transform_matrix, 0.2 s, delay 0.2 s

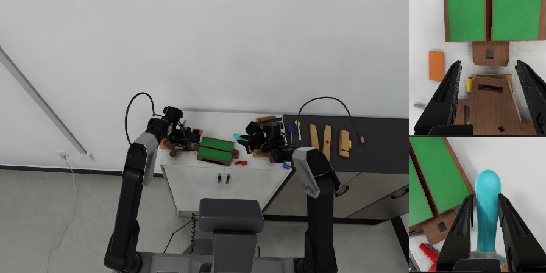R 486 -93 73, 52 69 -50, 80 -60 0, 26. L 465 119 59, 22 -55 -81, -91 17 -37, 56. Camera -84 50 927, 56 2 -83, 3 -100 0
right matrix: 0.304 0.797 0.522 0.486 0.397 -0.604 0.690 -0.093 0.866 -0.003 -0.501 0.073; gripper: 0.026
left matrix: -0.341 -0.914 0.221 0.465 -0.819 0.173 -0.548 0.119 0.462 -0.368 -0.807 0.059; gripper: 0.056

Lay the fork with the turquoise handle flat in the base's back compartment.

right matrix: 0.220 0.904 0.366 0.485 0.447 -0.427 0.786 -0.025 0.867 -0.010 -0.498 0.077; gripper: 0.001
